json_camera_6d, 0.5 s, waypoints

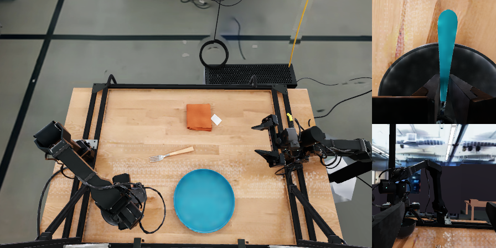R 246 54 809, -94 -10 -31, -2 -93 38, 80. L -219 300 885, 3 37 93, 24 90 -37, 8. Camera 1029, 0 -41 -91
{"right": {"position": [0.246, 0.054, 0.809], "rotation": [0.329, -0.365, -0.871, -0.025, -0.925, 0.379], "gripper": 0.080}, "left": {"position": [-0.219, 0.300, 0.885], "rotation": [0.971, -0.232, 0.067, 0.240, 0.898, -0.368], "gripper": 0.008}}

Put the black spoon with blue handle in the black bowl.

{"right": {"position": [0.246, 0.054, 0.809], "rotation": [0.329, -0.365, -0.871, -0.025, -0.925, 0.379], "gripper": 0.080}, "left": {"position": [-0.223, 0.307, 0.900], "rotation": [0.913, -0.339, -0.228, 0.242, 0.899, -0.365], "gripper": 0.000}}
